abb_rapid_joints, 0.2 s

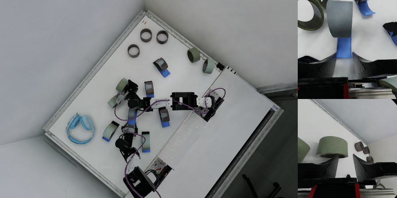R joints 38 133 81 31 50 -29, 510 -63 81, 95 -21 -23, 2 -72 70, 50. L joints -12 104 26 45 41 24, 325 133 23, 48 -78 -40, -85 -52 0, 54. Camera 292 -6 1184, 4 -6 -100, -78 -62 1
T_ROB_R: MoveAbsJ [38.4,132.9,81.3,30.9,50.1,-29.0], vmax, fine, tool0;
T_ROB_R: g_MoveTo 49.9;
T_ROB_L: MoveAbsJ [-12.3,103.8,26.3,44.6,41.4,23.7], vmax, fine, tool0;
T_ROB_L: g_MoveTo 54.5;

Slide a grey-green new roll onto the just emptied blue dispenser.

T_ROB_R: MoveAbsJ [38.2,133.2,81.4,30.7,49.5,-30.0], vmax, fine, tool0;
T_ROB_R: g_MoveTo 36.1;
T_ROB_L: g_MoveTo 29.6;
